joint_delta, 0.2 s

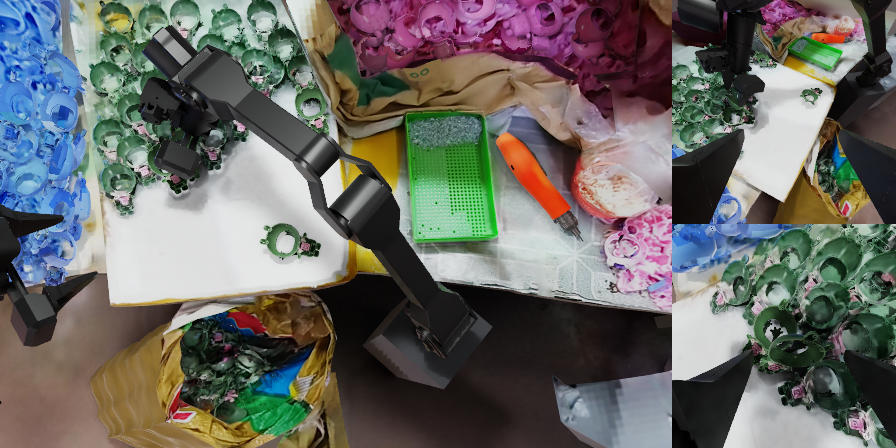R joints 0 133 122 -55 -18 -23, 381 -8 107, 9 49 -87, 92 -37 -11, 86. L joints 1 68 74 -45 0 -1, 156 94 290, 36 -69 -63, -88 -47 1, 86. Camera -26 -215 905, 26 -4 -96, -15 -99 0

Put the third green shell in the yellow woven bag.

R501504493510500504501 L500486492495500500500
